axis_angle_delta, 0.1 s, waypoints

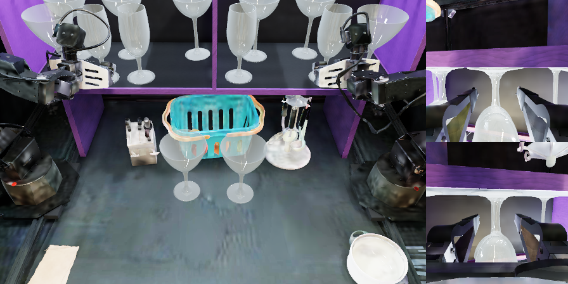R 183 -280 287, 94 24 -25, -25 97 -1, 52. L 172 285 284, 93 -25 -26, 26 97 1, 51. Camera -635 2 745, 75 0 -66, 1 -100 1

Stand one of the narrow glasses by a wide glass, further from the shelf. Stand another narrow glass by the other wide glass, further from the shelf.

right position: 0.6 -0.1 -0.5; rotation: -0.73 0.02 0.69 0.7; gripper: 1.1
left position: 0.5 0.0 -0.4; rotation: 0.12 -0.64 -0.76 0.6; gripper: 1.1
